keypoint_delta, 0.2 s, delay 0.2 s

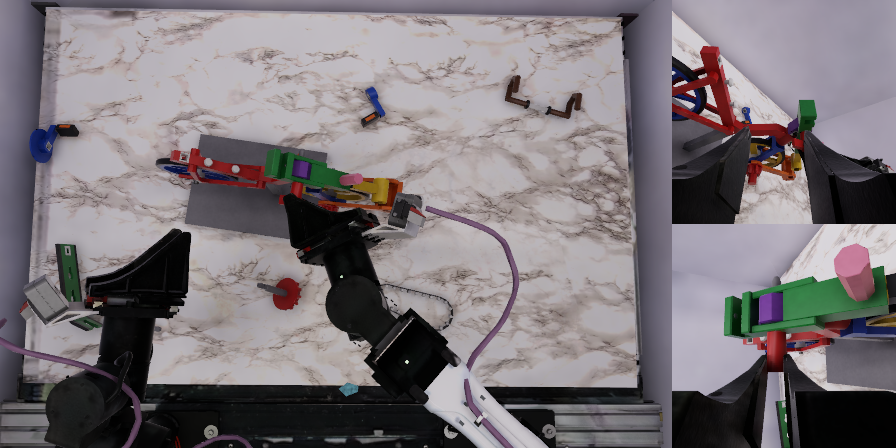R -42 603 80, -32 25 91, 47 88 -7, 15. L -199 570 27, 12 -3 99, 50 -86 -9, 39. Camera 853, 1 100 8, 100 -1 0

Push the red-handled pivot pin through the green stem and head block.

R484484501531548497528513498 L500507501503514501506506498
